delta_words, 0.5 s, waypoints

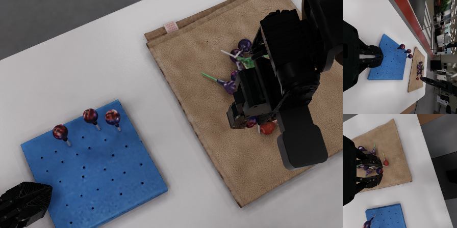R 137 670 287, 1 100 8, -98 2 -22, 25. L -214 718 176, 52 62 59, 73 3 -68, 0. Camera 745, 0 91 41, 100 0 0

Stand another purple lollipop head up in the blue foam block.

R up 13 tipaway 1 close 25 L left 3 down 16 near 10 tipnear 2 ccw 1 tipleft 1
